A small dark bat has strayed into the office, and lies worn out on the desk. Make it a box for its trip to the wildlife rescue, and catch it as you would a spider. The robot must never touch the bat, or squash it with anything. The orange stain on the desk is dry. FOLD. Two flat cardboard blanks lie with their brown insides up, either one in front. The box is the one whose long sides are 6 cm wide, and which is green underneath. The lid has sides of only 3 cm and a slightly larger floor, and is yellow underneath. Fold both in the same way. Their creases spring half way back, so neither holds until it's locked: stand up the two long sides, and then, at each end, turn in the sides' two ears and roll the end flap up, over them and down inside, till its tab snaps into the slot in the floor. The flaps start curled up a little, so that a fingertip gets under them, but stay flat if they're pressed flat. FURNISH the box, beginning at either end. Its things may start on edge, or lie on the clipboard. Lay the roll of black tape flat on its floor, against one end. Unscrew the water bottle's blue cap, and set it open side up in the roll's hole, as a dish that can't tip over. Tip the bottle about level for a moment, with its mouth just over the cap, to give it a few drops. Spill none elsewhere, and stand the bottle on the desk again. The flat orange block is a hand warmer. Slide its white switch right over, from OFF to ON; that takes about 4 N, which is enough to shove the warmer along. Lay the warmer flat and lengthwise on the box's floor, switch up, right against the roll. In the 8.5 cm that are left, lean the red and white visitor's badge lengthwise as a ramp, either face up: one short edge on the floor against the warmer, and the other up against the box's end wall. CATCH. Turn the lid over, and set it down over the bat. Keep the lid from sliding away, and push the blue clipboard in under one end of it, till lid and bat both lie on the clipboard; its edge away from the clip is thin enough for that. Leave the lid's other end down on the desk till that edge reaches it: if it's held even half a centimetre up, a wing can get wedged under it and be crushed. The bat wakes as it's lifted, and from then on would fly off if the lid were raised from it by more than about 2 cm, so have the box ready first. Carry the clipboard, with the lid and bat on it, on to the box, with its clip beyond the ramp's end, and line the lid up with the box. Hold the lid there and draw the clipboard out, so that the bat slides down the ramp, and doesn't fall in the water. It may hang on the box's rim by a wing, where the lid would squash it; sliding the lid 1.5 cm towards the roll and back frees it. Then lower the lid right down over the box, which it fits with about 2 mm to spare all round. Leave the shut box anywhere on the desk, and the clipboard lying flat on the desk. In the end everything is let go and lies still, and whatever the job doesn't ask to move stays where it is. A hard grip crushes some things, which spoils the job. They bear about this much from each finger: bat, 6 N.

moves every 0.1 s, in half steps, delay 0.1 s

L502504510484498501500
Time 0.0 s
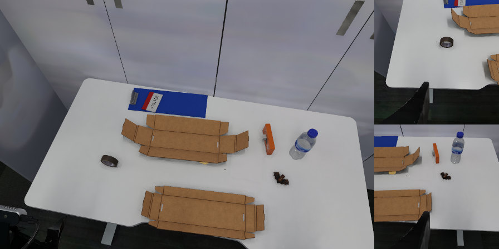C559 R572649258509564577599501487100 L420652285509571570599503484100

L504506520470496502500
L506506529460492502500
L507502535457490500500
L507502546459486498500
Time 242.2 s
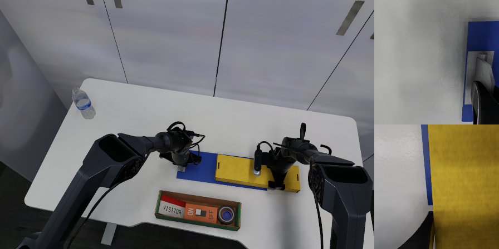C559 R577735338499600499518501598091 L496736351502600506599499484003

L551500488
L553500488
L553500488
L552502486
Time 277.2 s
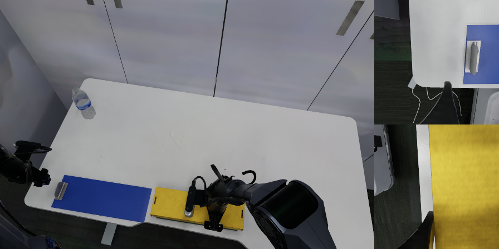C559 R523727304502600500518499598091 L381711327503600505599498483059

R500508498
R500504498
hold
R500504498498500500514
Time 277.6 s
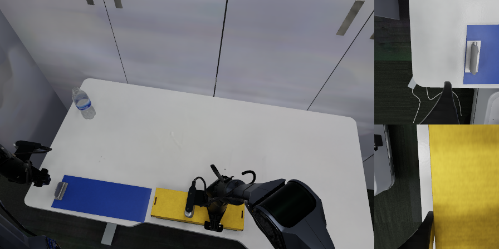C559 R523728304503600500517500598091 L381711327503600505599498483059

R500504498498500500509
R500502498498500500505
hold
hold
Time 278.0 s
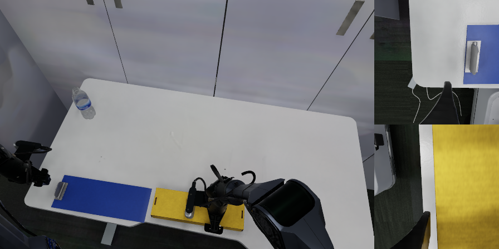C559 R523729303503600499517501598099 L381711327503600505599498483059

hold
R500466502
R502434500
R516412497
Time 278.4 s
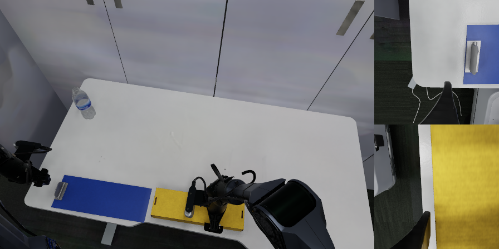C559 R523726304502600499517500598099 L381711327503600505599498483059

R533406490
R554416482
R565424478
R571430476
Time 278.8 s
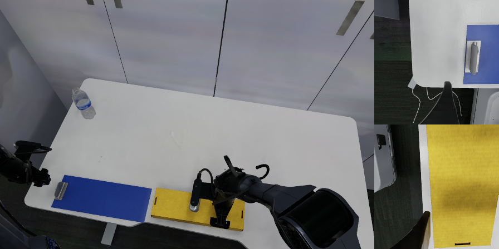C559 R527712304501600500518499598099 L381711327503600505599498483059

R571430476
R549454480
R526478485
R510494488
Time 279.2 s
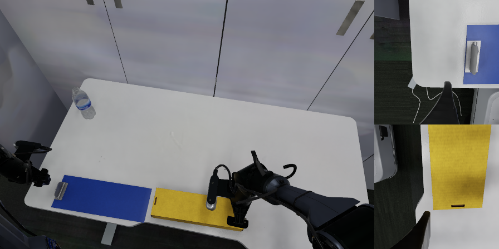C559 R537702303502600500518500598099 L381711327503600505599498483059

R504498489
R504498489
R504498489
R502498491
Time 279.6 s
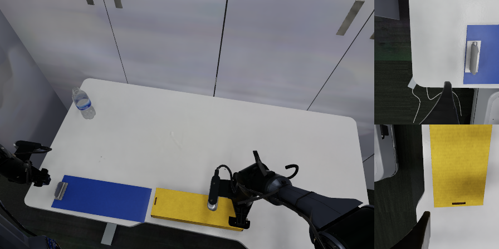C559 R537701302502600500518500598099 L381711327503600505599498483059

R501498496
hold
hold
hold
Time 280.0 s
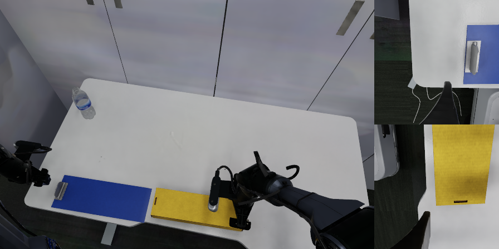C559 R538701301502600499518501598099 L381711327503600505599498483059

hold
hold
hold
hold
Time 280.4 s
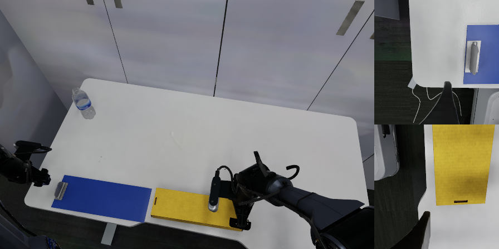C559 R538701301502600499518501598099 L381711327503600505599498483059

hold
hold
hold
hold
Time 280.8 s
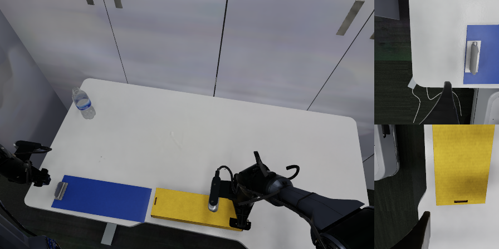C559 R538701301502600499518501598099 L381711327503600505599498483059

hold
hold
hold
hold
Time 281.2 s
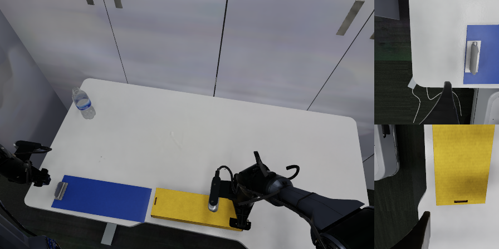C559 R538701301502600499518501598099 L381711327503600505599498483059

done
